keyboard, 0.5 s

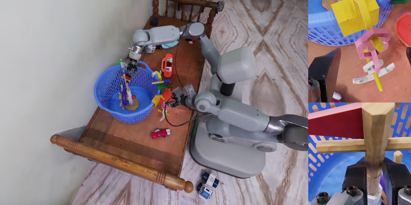R -193 849 676, -37 71 -60, -85 0 52, 14. L 96 831 506, -47 74 48, 76 6 65, 56. Camera 1180, 0 86 51, 100 0 0

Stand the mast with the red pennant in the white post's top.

R> f13 w1 x14
